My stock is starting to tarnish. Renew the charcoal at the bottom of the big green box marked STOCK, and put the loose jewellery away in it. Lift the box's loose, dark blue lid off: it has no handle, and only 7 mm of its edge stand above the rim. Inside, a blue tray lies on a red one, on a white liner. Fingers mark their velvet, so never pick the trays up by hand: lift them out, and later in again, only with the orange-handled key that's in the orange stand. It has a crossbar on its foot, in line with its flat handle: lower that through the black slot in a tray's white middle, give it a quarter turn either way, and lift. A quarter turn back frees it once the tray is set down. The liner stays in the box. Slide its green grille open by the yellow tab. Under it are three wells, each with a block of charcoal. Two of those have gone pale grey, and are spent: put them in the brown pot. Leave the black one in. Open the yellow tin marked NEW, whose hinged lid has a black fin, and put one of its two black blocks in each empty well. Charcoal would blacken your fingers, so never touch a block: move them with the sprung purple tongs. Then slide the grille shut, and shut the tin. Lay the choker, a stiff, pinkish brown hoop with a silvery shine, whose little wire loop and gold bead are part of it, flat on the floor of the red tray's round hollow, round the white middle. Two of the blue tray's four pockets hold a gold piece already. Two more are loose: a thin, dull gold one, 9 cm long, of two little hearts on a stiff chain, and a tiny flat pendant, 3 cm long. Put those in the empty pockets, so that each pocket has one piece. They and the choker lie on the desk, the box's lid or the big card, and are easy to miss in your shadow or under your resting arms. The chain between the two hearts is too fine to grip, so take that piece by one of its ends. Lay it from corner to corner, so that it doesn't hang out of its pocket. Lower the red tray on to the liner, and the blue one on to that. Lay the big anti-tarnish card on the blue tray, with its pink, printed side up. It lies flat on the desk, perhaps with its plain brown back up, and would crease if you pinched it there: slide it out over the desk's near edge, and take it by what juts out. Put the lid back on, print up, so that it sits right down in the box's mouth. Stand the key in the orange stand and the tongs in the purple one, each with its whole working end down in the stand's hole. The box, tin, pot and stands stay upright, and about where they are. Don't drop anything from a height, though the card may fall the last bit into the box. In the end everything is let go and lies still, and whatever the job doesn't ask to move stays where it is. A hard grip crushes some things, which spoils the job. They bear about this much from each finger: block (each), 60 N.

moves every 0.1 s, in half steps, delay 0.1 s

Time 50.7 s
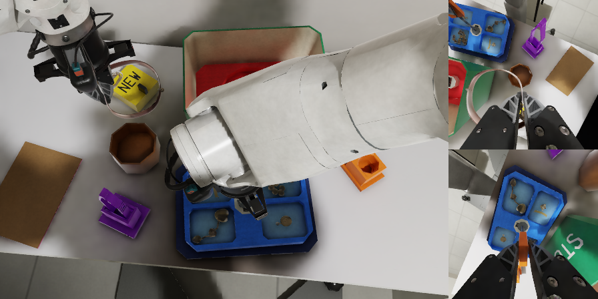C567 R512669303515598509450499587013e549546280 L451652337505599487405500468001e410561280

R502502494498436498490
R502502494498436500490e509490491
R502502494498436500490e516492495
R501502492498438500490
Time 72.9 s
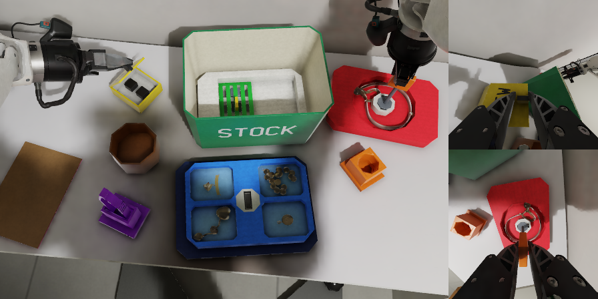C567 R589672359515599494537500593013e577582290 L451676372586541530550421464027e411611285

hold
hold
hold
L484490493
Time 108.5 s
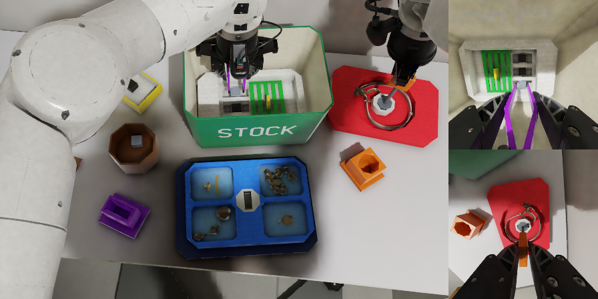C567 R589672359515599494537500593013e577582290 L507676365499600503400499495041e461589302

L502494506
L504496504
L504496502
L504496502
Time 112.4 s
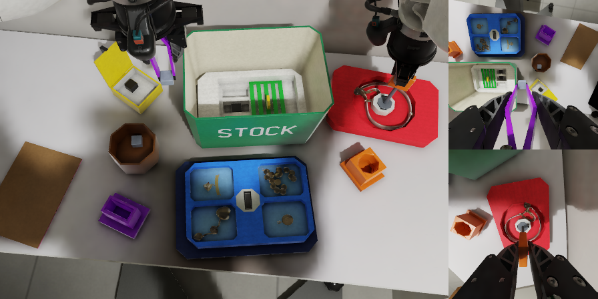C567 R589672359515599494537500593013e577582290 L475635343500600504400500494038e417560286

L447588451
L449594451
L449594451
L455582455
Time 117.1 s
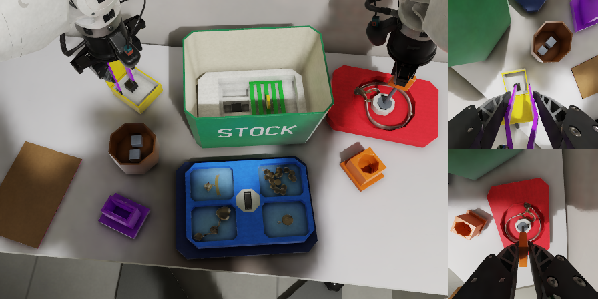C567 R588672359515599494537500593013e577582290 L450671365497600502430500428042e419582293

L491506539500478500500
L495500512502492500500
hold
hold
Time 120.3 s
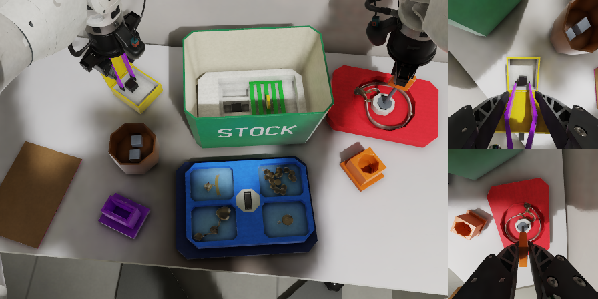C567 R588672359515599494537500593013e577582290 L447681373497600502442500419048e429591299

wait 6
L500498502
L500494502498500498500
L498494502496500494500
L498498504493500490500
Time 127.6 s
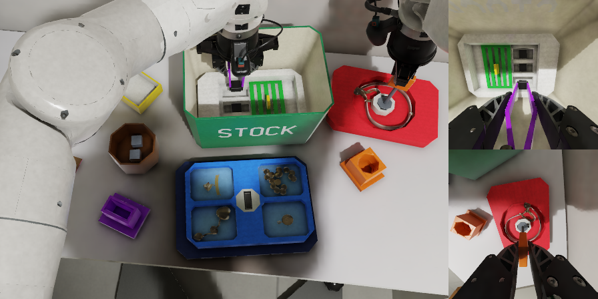C567 R588672359515599494537500593013e577582290 L508675367499600506400500494038e461588302

hold
L500508494
L499518490
L499524490
L500526494
L500526498
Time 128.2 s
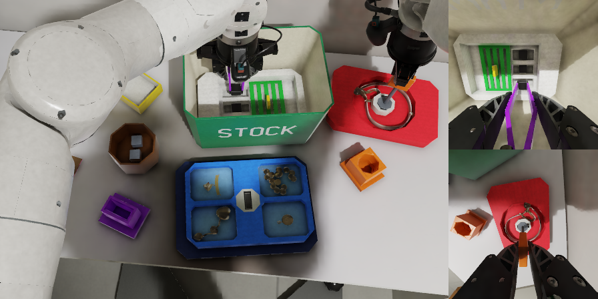C567 R588672359515599494537500593013e577582290 L508678366499600506400500494038e460589302

L500526500
L500516500
L498506498
hold
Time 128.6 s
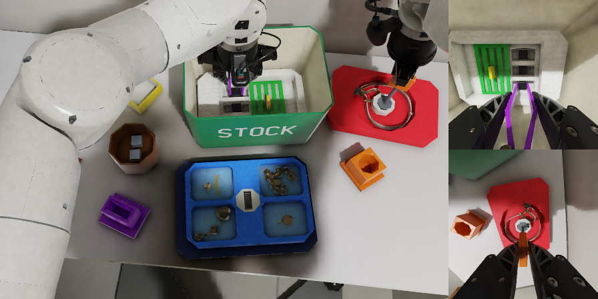C567 R588672359515599494537500593013e577582290 L508682366499600506400500494038e461592302

hold
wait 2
L500502498500500500514
hold
L498502498500500500495
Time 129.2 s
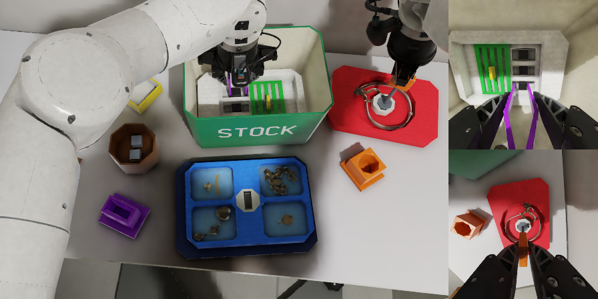C567 R588672359515599494537500593013e577582290 L508682366500600507400500494047e461592302

L498500500500500500489
L500500500498500500493
hold
hold
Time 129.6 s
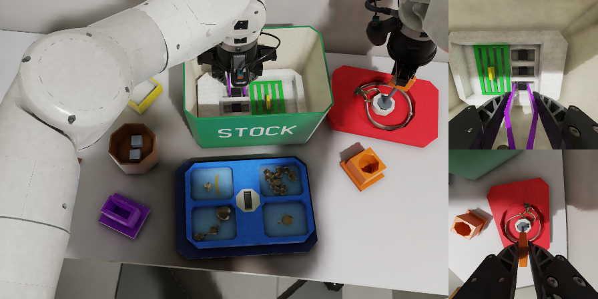C567 R588672359515599494537500593013e577582290 L508682366500600506400500494041e461592302

hold
L500478500
L500454500
L497422484502504500500
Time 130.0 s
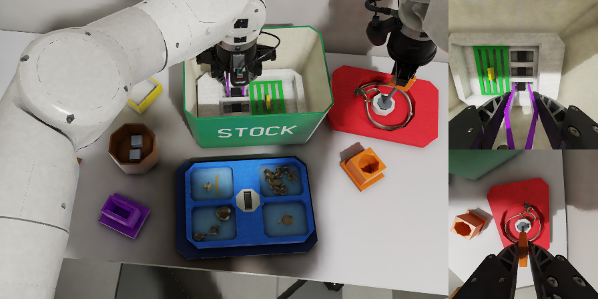C567 R588672359515599494537500593013e577582290 L507680365499600505400499494041e459590302

L494408464502508498500
L488398445500514498500
L486392433500516500500
L485388429500516500500e424436477
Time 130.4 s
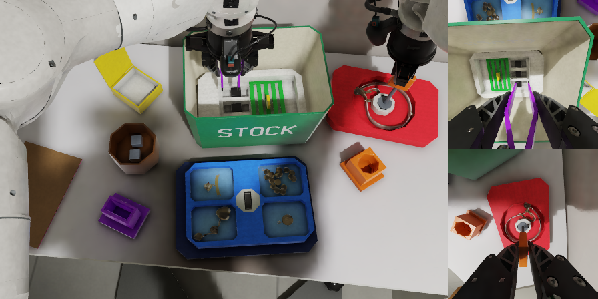C567 R588672359515599494537500593013e577582290 L503661358499600506400499499041e448576301

L485388429500516498500e430442471
L481392427500518498500
L477392427502518500500
L458432417502520500500
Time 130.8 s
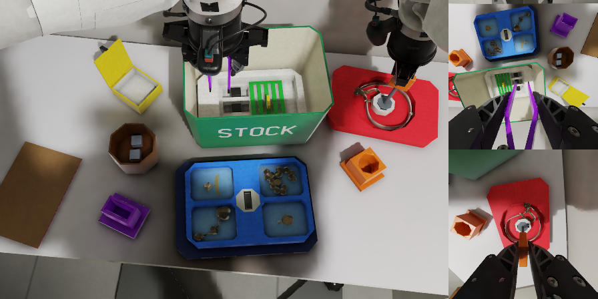C567 R588672359515599494537500593013e577582290 L498639343500600505400500510041e432564294

L440468410502522500500
L428520417500518500500e414490446
L429552427500516500500e421508451
L425568429498516502500
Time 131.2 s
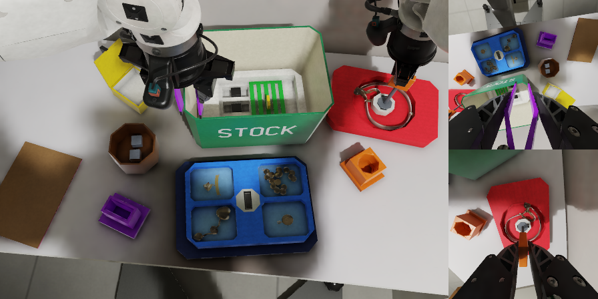C567 R588672359515599494537500593013e577582290 L485636326502600507402500522041e415560284

L429568431498516500500
L431570430498514500500
L431570430498514500500
L431570430498516498500
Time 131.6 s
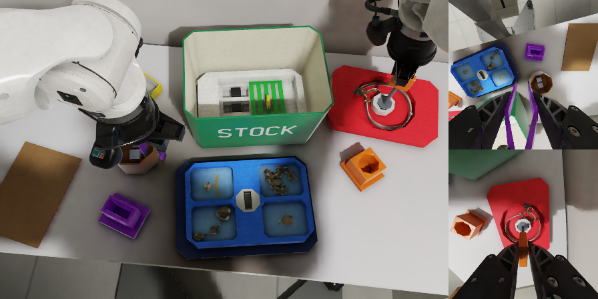C567 R588672359515599494537500593013e577582290 L469651313501600507405499531041e399570273

L431572430498514498500
L440566436498512500500
L446558439496512500500
L472532466498508498500
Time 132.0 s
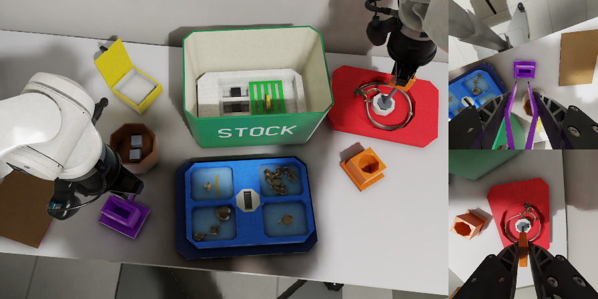C567 R588672359515599494537500593013e577582290 L455665301502600507409499540041e387582258

L495508488
hold
hold
hold
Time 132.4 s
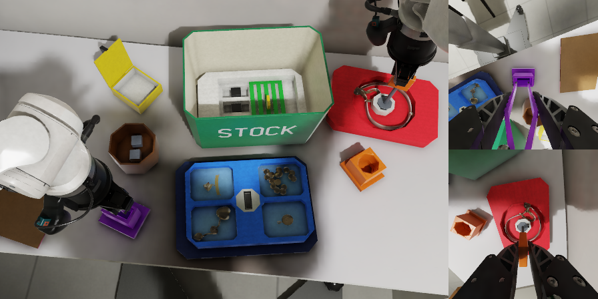C567 R588672359515599494537500593013e577582290 L452668298503600506409500542041e385586252

L498508500498500502500
L498516498
L498522498
L498524500
L498524500
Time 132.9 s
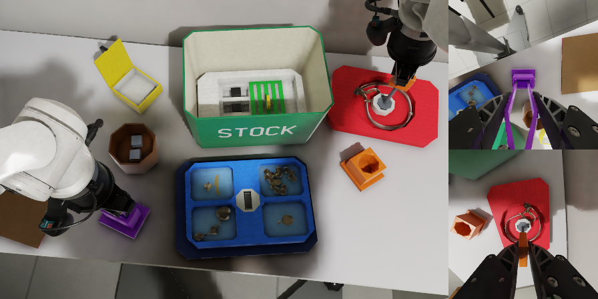C567 R588672359515599494537500593013e577582290 L453671297502600505409500542041e385586254

L498524500
L498532500
L498538500
L498532498
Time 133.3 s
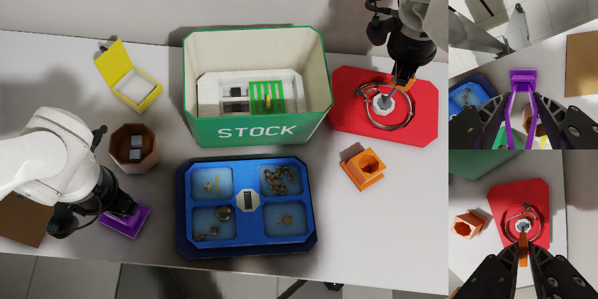C567 R588672359515599494537500593013e577582290 L453677297502600505409500543041e386586255

L496524498
L496514500500498500519
L498506500498498500519
L498502500498500500511
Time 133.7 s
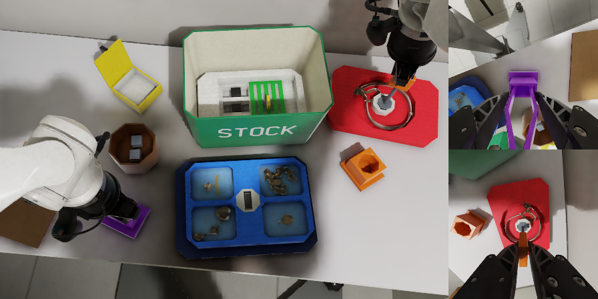C567 R588672359515599494537500593013e577582290 L452681297502600505409500542058e386587257

hold
hold
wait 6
L502476506
L507454512
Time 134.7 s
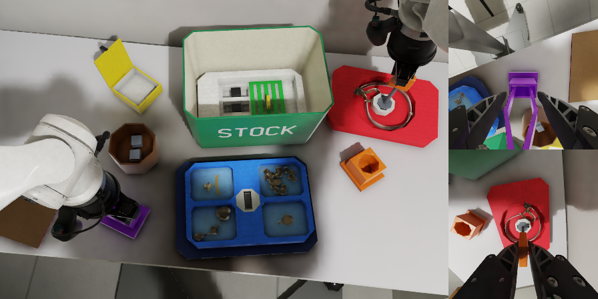C567 R588672359515599494537500593013e577582290 L452680297502600504409500542059e387586258

L528450554504498500500
L546460585502496500500
L554458585500472498487
L560452566498450496487
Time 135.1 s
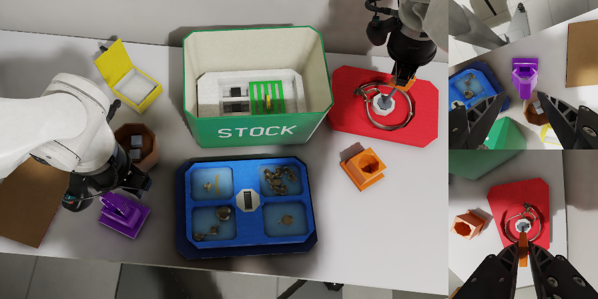C567 R588672359515599494537500593013e577582290 L459671307503600503407501537057e392581267

L562448558496446496479
L562446558496446496485
L562446558496446496480e551482549
L564446558496446496486e553486545
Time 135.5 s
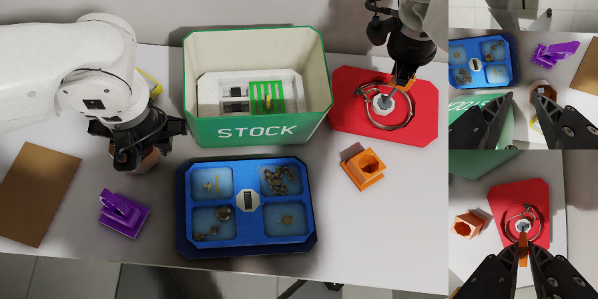C567 R588672359515599494537500593013e577582290 L473661319505600500400505497031e403573280

L566458554494446496481
L566464554494446496487
L564480552494446496485
L564494552494446494491
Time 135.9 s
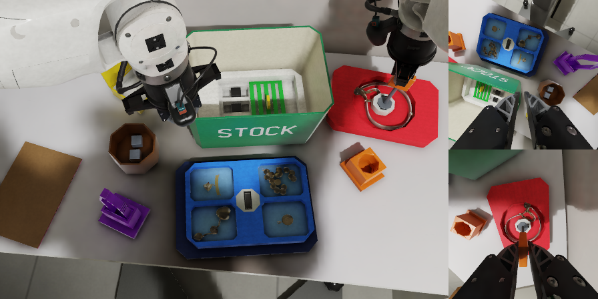C567 R588672359515599494537500593013e577582290 L487653330508600498410507457005e415570289

L561514550494446494500
L561526550494444494500
L563540548494444496500
L561550548494446496500
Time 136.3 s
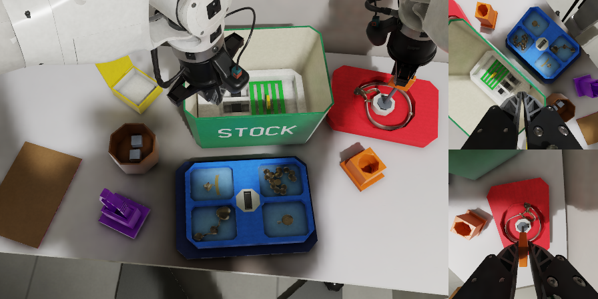C567 R588672359515599494537500593013e577582290 L500657340513599498435507424000e428574296

L561556546494446494500
L561558548494444494500
L563558548492444495500e569572517
L561558548492444495500e573574511
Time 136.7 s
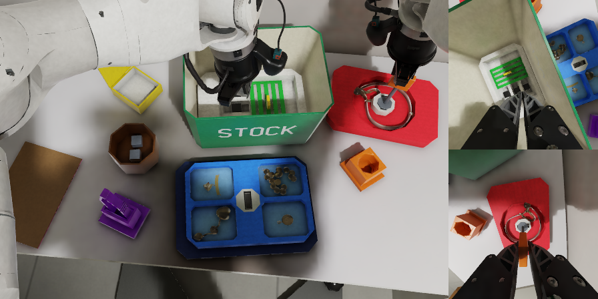C567 R588672359515599494537500593013e577582290 L513668350517599499471504404000e443584301

L555554542494450494500
L549546539494456494500
L526524522496474496500
L505506508500492498500
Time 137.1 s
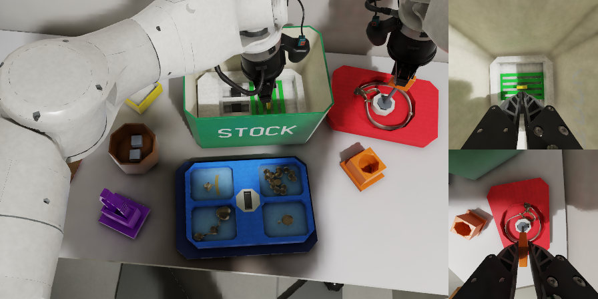C567 R588672359515599494537500593013e577582290 L523679358520598501504500400000e456596302

L502496502
L504498498
L506498496
L506498496
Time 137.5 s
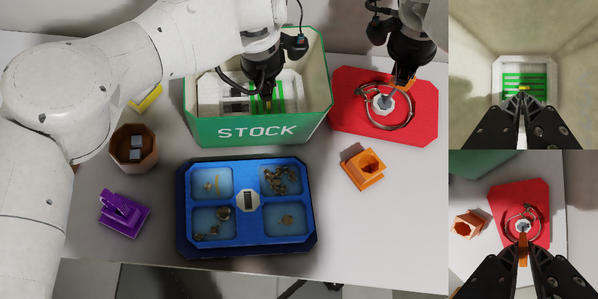C567 R588672359515599494537500593013e577582290 L523679359520598502506501400000e457597302

L504498498
hold
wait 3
L512520499
L522540499
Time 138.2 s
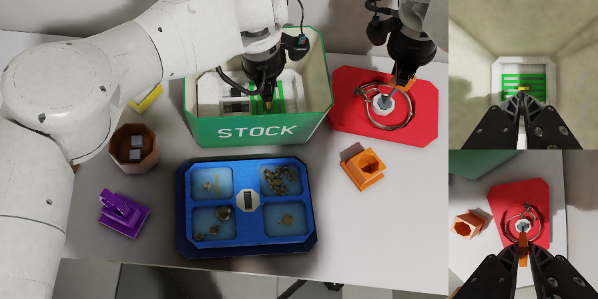C567 R588672359515599494537500593013e577582290 L525680359521598502506501400000e459598302

L520554497
L510556503
L484538503
L458518501
